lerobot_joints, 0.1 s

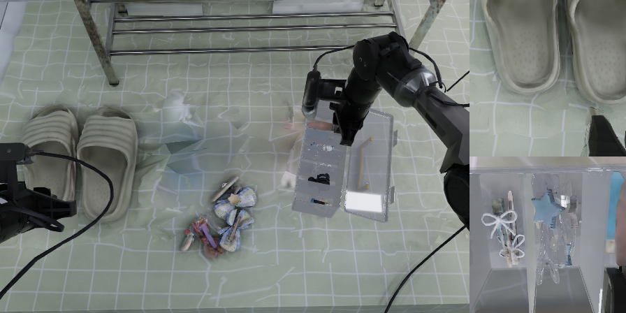R joints 16 125 -102 3 69 -60, 427 -161 56, 4 2 -100, 97 -22 4, 6. L joints 21 56 -39 -16 48 24, 237 336 168, 50 0 -86, 2 -100 1, 20. Camera 9 49 761, 45 0 -89, -1 -100 0
{"right_j1.pos": 16.1, "right_j2.pos": 124.5, "right_j3.pos": -101.8, "right_j4.pos": 2.8, "right_j5.pos": 68.6, "right_j6.pos": -60.4, "right_grip.pos": 6, "left_j1.pos": 20.6, "left_j2.pos": 55.5, "left_j3.pos": -39.0, "left_j4.pos": -16.1, "left_j5.pos": 48.4, "left_j6.pos": 23.6, "left_grip.pos": 20}

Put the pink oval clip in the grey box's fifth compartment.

{"right_j1.pos": 16.1, "right_j2.pos": 124.6, "right_j3.pos": -101.8, "right_j4.pos": 2.8, "right_j5.pos": 68.6, "right_j6.pos": -60.4, "right_grip.pos": 21, "left_j1.pos": 20.6, "left_j2.pos": 55.5, "left_j3.pos": -39.0, "left_j4.pos": -16.1, "left_j5.pos": 48.4, "left_j6.pos": 23.6, "left_grip.pos": 19}
